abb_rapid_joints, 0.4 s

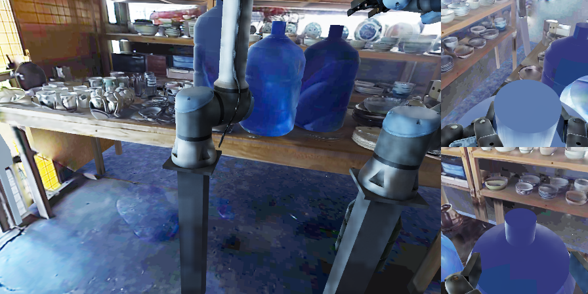R joints -55 -50 -128 -28 81 4, 428 -213 482, 81 38 -44, 42 -91 0, 87. L joints -44 -88 -78 -134 30 123, 531 329 522, 44 -78 -44, -87 -49 -1, 57. Camera -714 79 407, 89 16 -43, 20 -98 5
T_ROB_R: MoveAbsJ [-54.6,-50.3,-127.9,-28.0,80.8,3.6], vmax, fine, tool0;
T_ROB_R: g_MoveTo 87.0;
T_ROB_L: MoveAbsJ [-44.1,-88.3,-77.6,-133.5,30.4,123.0], vmax, fine, tool0;
T_ROB_L: g_MoveTo 56.8;

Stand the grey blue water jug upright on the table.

T_ROB_R: g_MoveTo 87.3;
T_ROB_L: MoveAbsJ [-45.9,-88.6,-89.6,-121.1,30.2,122.4], vmax, fine, tool0;
T_ROB_L: g_MoveTo 16.7;
